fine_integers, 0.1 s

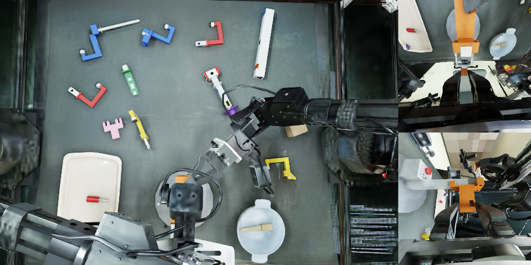R -74 -6 175, -70 71 0, 0 -1 100, 36. L -197 7 223, -21 2 -98, -3 -100 -1, 16. Camera -3 -2 699, 7 -5 -100, 0 -100 5
-7380,-563,17511,7286,-17582,-17699,3599,-19664,685,22254,-31098,383,3383,1558

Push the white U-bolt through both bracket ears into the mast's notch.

-8596,-973,17421,7622,-17423,-17469,0,-19099,275,21889,-31165,257,3294,0
